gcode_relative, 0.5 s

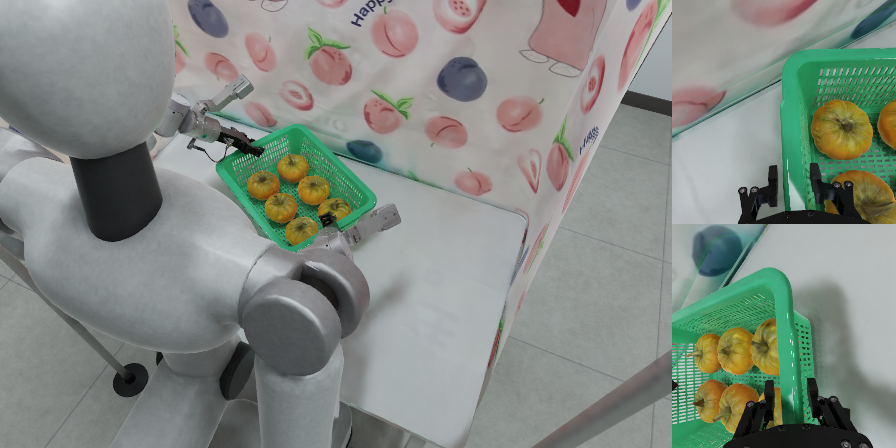R 372 -87 97, 71 23 -66, -38 -67 -64, 31. L 521 208 96, 59 -36 -72, -48 -87 5, 31. Camera -207 -351 960, 54 25 -80, 41 -91 0

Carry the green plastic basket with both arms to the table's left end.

T1 G91 G1 X0.1 Y0.0 Z0.1 A0.0 B0.0 C0.0 S8.3
T2 G91 G1 X0.0 Y-0.6 Z-0.3 A-0.1 B0.1 C0.0 S8.3
